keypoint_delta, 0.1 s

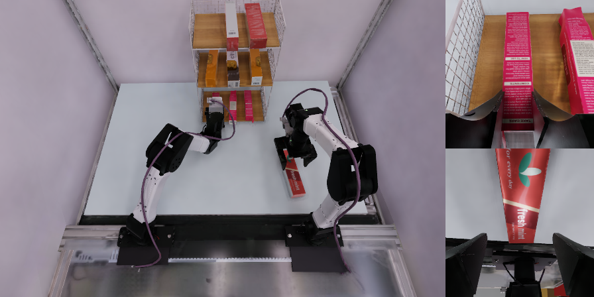R 262 855 427, 1 100 -2, 99 0 16, 83. L -49 910 717, -1 22 98, 100 1 0, 29. Camera 947, -1 86 50, 100 2 0

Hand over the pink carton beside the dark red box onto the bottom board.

R500500500496500499504500501 L505501503522502499477502499
